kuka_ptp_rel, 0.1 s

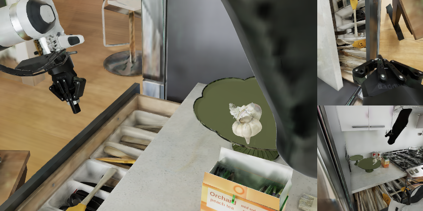R joints 18 -1 37 -147 -37 138 21, 301 309 -15, 29 -27 -92, -83 41 -39, 1. Camera 544 -652 585, -1 85 -52, 100 1 0

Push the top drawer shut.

PTP_REL {A1 2.37, A2 3.92, A3 -0.72, A4 2.43, A5 -4.31, A6 -4.02, A7 4.83}
GRIP(1.6)
